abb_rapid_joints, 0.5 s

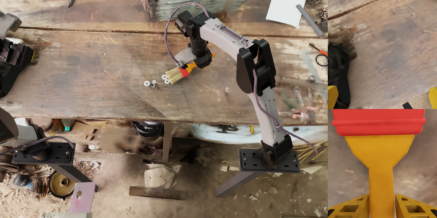R joints 37 136 117 -73 12 -80, 383 -158 47, 9 -18 -98, 89 45 0, 24. L joints 26 73 80 -75 27 45, 269 449 252, 48 -25 -84, -42 -91 4, 94. Camera -253 -15 1011, 40 0 -92, 3 -100 2
T_ROB_R: MoveAbsJ [36.5,135.8,116.8,-73.3,11.9,-80.0], vmax, fine, tool0;
T_ROB_R: g_MoveTo 24.0;
T_ROB_L: MoveAbsJ [25.6,73.5,79.7,-75.5,26.5,45.3], vmax, fine, tool0;
T_ROB_L: g_MoveTo 93.6;

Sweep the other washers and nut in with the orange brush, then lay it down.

T_ROB_R: MoveAbsJ [35.0,136.0,123.1,-79.3,8.4,-80.4], vmax, fine, tool0;
T_ROB_R: g_MoveTo 0.0;
T_ROB_L: g_MoveTo 94.0;
